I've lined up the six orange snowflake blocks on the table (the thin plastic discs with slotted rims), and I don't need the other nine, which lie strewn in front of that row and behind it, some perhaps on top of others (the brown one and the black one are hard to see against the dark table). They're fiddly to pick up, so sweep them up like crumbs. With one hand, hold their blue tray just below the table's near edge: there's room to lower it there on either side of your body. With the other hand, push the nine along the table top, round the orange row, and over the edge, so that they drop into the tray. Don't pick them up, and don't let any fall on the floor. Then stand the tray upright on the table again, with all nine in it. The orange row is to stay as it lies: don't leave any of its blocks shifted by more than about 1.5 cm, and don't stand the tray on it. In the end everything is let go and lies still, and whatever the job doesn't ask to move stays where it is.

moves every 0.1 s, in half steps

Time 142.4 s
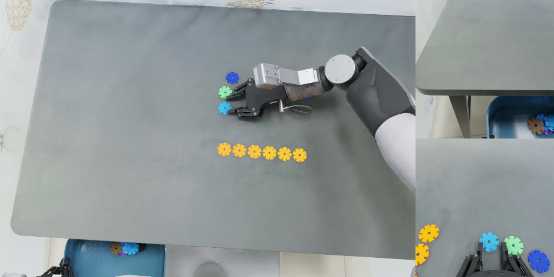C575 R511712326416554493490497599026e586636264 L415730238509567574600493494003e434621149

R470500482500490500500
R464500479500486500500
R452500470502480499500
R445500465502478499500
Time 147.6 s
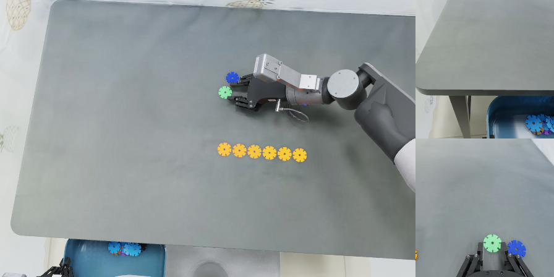C575 R512708334419555520523498597026e597636255 L415730238509567574600493494003e434621149

R511506516
R505500507
R501498504
hold
R497508502
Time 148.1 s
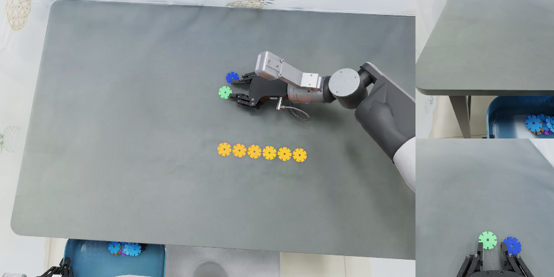C575 R513709335419555522524498597026e597637255 L415730238509567574600493494003e434621149

R493518500501498502500
R493520497
R497518495
R488508494499496498500
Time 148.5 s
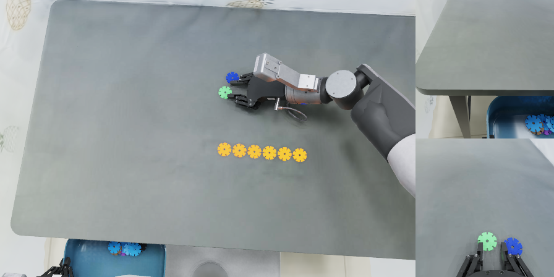C575 R512711335419554521523497597026e594638257 L415730238509567574600493494003e434621149

R480504492499492498500
R477502491499480498500
R478502493500472500500
R474500498502470499500
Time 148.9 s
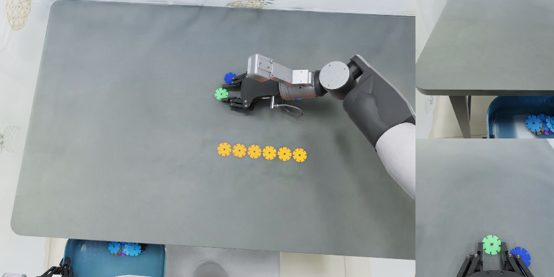C575 R508712333416554508508498600026e588638261 L415730238509567574600493494003e434621149

R471500496502470499500
R457500486502474499500
R445500477501480497500
R443500467499482498500
